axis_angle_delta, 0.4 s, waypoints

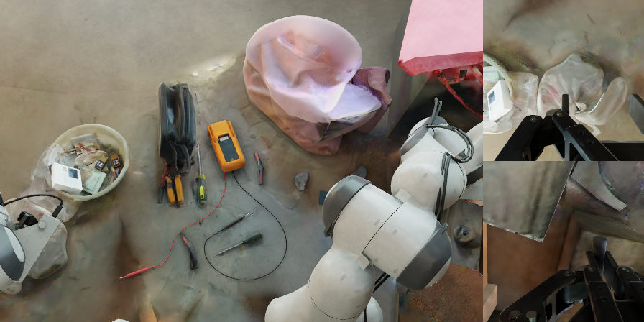R 297 -714 155, 0 2 -100, 28 96 1, 13. L 284 382 342, 6 8 -99, -81 59 0, 63. Camera -10 -74 1315, 39 -8 -92, -20 -98 0

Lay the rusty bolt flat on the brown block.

right position: 0.0 -0.8 -0.5; rotation: -0.99 0.06 0.14 0.9; gripper: 0.0
left position: 0.0 0.0 0.0; gripper: 6.2
